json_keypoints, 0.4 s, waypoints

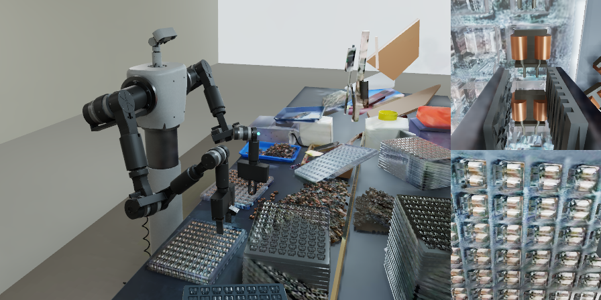R 490 -439 97, 4 -1 -100, 0 -100 1, 80. L 475 -18 43, -1 0 -100, 99 -12 -1, 18. Camera 945 -1677 874, -32 88 -34, 94 34 0
{"right": {"points": [485.3, -438.2, 216.7, 490.1, -389.2, 96.4, 489.7, -489.2, 97.2]}, "left": {"points": [475.9, -17.6, 162.8, 493.7, -20.4, 42.6, 455.8, -15.9, 43.0]}}

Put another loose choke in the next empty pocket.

{"right": {"points": [485.3, -438.2, 220.7, 490.0, -414.9, 100.6, 489.8, -463.6, 101.0]}, "left": {"points": [476.3, -17.6, 164.8, 500.7, -21.2, 44.5, 448.8, -15.0, 45.1]}}
